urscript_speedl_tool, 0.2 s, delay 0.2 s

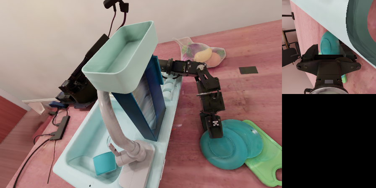R 84 339 142, -1 63 -78, 4 78 63, 53. Camera 378, -22 72 66, 96 29 0

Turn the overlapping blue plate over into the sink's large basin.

speedl(in_tool([0.001, -0.004, -0.001, 0.00, 0.00, 0.00]), a=5)
rq_move(0)
